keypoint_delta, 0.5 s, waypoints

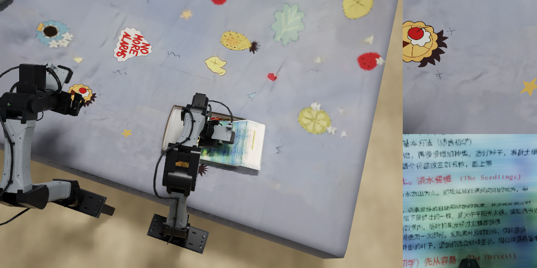R 68 1325 363, 53 83 -18, -21 -8 -98, 0. L -419 1050 435, 15 88 45, 95 -1 -30, 98. Camera 1366, 0 96 29, 100 0 0

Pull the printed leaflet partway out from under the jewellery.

R483506505487509505487510505 L500500500
